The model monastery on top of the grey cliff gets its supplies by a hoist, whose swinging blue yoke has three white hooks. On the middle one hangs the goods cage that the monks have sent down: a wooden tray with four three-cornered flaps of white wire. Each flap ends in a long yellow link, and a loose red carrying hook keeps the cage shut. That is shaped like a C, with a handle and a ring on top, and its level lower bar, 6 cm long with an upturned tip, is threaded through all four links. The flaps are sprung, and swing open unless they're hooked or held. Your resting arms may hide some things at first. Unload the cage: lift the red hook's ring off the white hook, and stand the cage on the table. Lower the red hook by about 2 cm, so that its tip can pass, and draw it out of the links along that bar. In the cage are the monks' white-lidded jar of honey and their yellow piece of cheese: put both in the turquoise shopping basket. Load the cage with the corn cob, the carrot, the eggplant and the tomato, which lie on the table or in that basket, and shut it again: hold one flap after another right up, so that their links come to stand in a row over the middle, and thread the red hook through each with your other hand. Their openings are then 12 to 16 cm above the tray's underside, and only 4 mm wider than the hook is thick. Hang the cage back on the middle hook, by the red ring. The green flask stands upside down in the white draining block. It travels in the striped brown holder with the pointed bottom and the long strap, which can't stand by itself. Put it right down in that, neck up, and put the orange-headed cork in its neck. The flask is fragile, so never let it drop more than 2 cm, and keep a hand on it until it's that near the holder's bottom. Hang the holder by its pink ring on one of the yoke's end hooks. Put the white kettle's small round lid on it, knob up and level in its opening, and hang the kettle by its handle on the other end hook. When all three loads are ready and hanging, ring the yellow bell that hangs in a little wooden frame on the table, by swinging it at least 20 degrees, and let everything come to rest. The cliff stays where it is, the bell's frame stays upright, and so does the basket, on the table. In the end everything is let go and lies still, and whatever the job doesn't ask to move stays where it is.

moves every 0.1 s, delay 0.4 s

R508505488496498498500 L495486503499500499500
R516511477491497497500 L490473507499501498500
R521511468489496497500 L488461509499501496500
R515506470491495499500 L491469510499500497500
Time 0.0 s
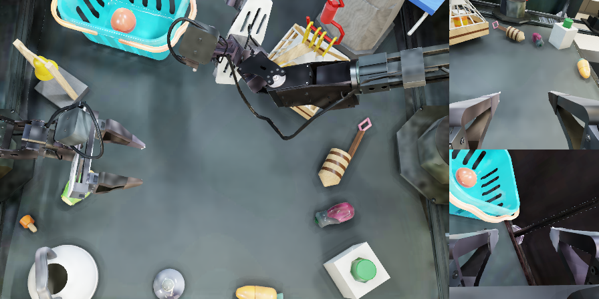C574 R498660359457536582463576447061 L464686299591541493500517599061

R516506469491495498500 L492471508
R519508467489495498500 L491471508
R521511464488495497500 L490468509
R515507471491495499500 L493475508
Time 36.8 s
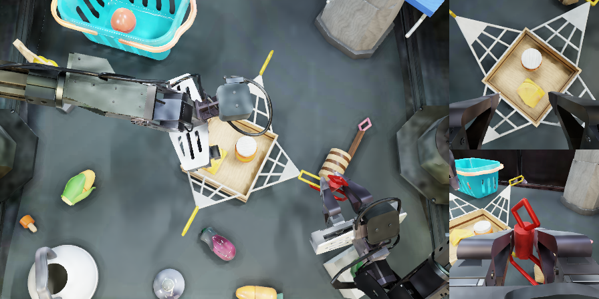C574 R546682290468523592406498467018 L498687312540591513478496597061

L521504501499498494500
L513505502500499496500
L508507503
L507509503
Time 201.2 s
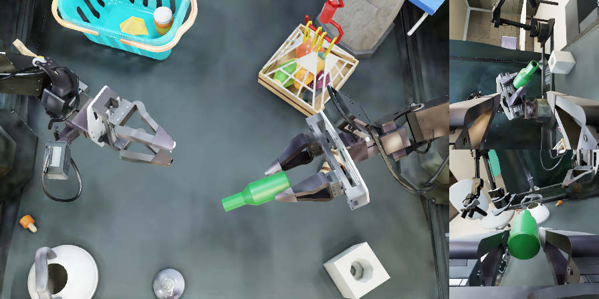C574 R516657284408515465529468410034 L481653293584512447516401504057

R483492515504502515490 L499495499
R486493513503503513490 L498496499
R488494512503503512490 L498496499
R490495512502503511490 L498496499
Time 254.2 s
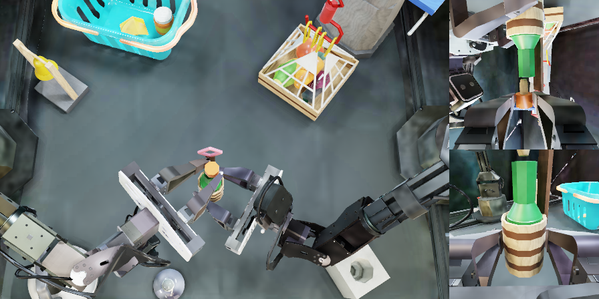C574 R492680289413505549451494413040 L497655289571527565567501426018

L496519501
L496521500499500503490
L496523501500500504490
R500498499 L495520501499500504490
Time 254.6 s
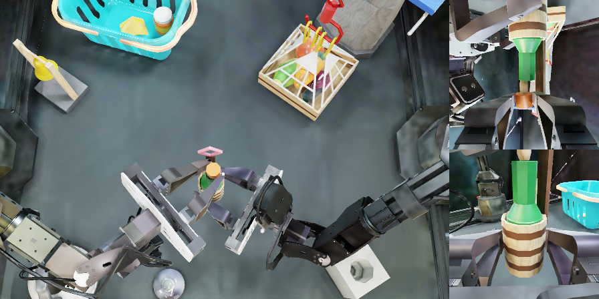C574 R492680289413506549450494413040 L498656288572524565567499426018

L494516502498499504490
L494517502498499505490
R500498500 L494517502498499505490
R500498500 L494516501498499505490
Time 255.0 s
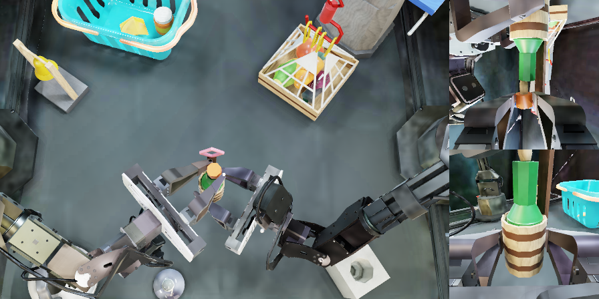C574 R492680289413506549450494413040 L498656288573522565567498425018

L495516502498499505490
L495516501498499505490
L495517502498499505490
L495516501498499505490
L495516502498499505490
L495516502498499504490
L495517501498499505490
L495517501499499505490
L495518501499499505490
L495517502499499505490
L495516502499499505490
L494508502498499504490
L494500501497499504490
L494496500497499504490
R500503500 L495489499498499502490
R501504500498501498490 L497480499
R501505500498501498490 L497477498
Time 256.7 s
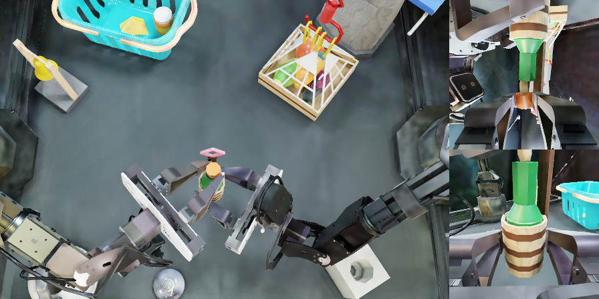C574 R492679289413504549451495413040 L497656289572525565567498426018

R500504500 L497483498
R500504499 L497488498
R500504499 L497491498
R500504499 L497492498
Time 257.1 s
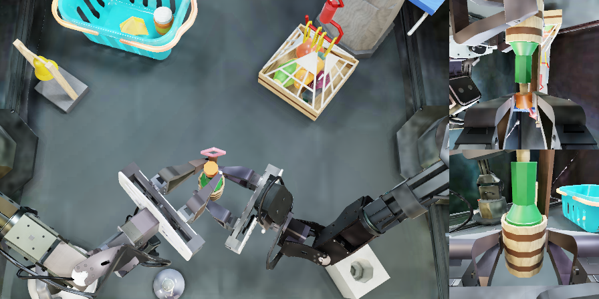C574 R492679289413503549451494413040 L497654289571527566568499427018

R500504499 L498495498499501500490
R500504499 L499498499500501500490
R500503499 L499498499
R500504499 L498497499
R500504499 L498498499
R500503499 L498498498
R500505499 L498498499
R500503499 L498498499
R500504500 L498498499
R500504499 L498498499
R500505499 L498498500
R500505499
R500504499
R500505499
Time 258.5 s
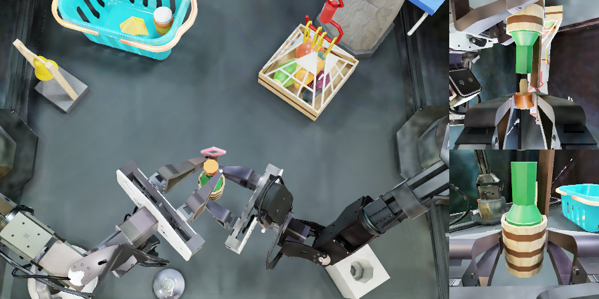C574 R492679289413503549451494413040 L497652289571527565568499427018

R500504499 L499502499
R500503499
R500502499
hold
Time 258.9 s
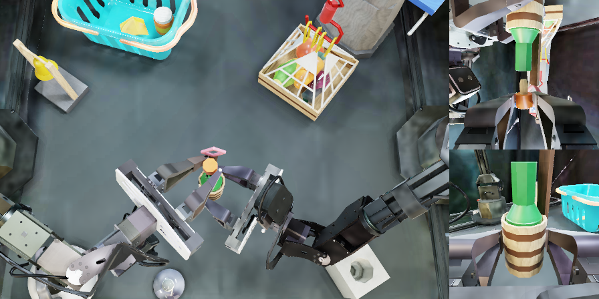C574 R492679289413504549450494413040 L497652289571527565568498427018

hold
hold
hold
hold
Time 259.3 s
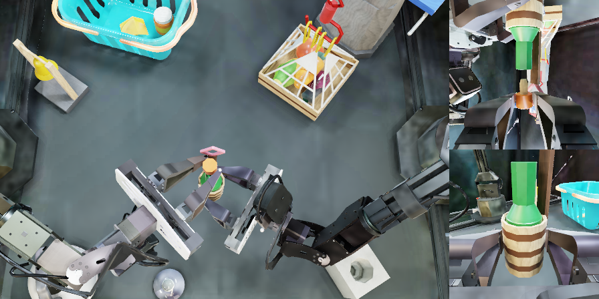C574 R492680289413505550450493414040 L496652289571527565568499427018

hold
L501506500501501501490
L501511500
L501511500
L502511499
L502511500
L502514500
L501517500
L501518500
